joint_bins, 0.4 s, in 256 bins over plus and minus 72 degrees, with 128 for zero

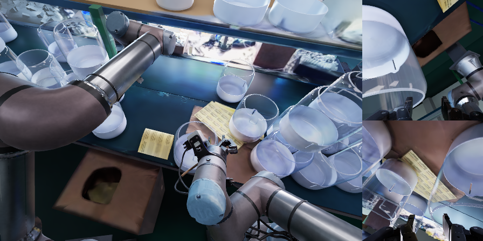R joints 118 -110 151 -172 -133 12, 333 -181 225, 74 -37 -55, 17 91 -38, 45. L joints 63 -50 57 -41 -81 -145, 525 235 223, -66 51 -56, -75 -53 39, 45. Camera 72 5 757, 55 -10 -83, -10 -99 5

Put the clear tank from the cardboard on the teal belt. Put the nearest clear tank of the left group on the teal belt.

125 132 128 123 130 126 14 128 126 133 125 128 128 15
